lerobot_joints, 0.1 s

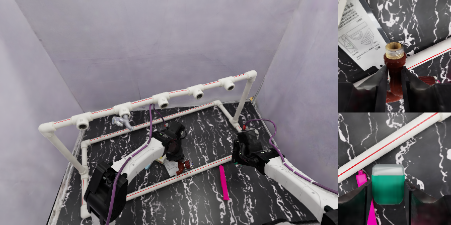R joints 12 76 48 -29 16 23, 309 -278 102, 58 -17 -79, -28 -96 0, 42. L joints -39 114 91 -42 1 -39, 337 1 87, 32 -28 -91, -5 -96 28, 20. Camera -41 55 844, 67 -3 -74, -7 -100 -3
{"right_j1.pos": 11.6, "right_j2.pos": 75.9, "right_j3.pos": 48.2, "right_j4.pos": -28.6, "right_j5.pos": 15.6, "right_j6.pos": 23.4, "right_grip.pos": 46, "left_j1.pos": -39.2, "left_j2.pos": 114.3, "left_j3.pos": 91.2, "left_j4.pos": -42.4, "left_j5.pos": 0.5, "left_j6.pos": -38.8, "left_grip.pos": 22}

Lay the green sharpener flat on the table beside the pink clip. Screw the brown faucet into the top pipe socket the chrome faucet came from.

{"right_j1.pos": 12.7, "right_j2.pos": 66.4, "right_j3.pos": 38.9, "right_j4.pos": -28.7, "right_j5.pos": 18.3, "right_j6.pos": 26.1, "right_grip.pos": 0, "left_j1.pos": -39.0, "left_j2.pos": 107.3, "left_j3.pos": 86.6, "left_j4.pos": -36.9, "left_j5.pos": 2.3, "left_j6.pos": -43.3, "left_grip.pos": 0}
